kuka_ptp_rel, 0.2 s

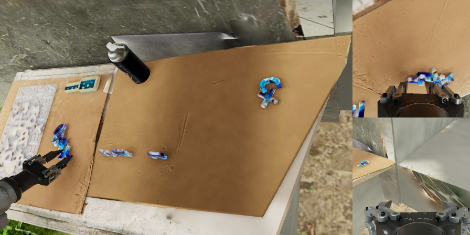R joints -108 44 86 87 30 -7 -71, 296 -557 223, 70 41 -58, 51 -86 1, 101. L joints 31 0 67 -90 117 24 7, 326 539 24, 71 -5 -70, 33 91 26, 38. Camera 175 -202 704, 33 47 -82, 18 -88 -44

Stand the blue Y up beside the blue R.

L: PTP_REL {A1 0.00, A2 0.02, A3 0.00, A4 -0.07, A5 0.18, A6 0.02, A7 0.16}
L: GRIP(33.2)
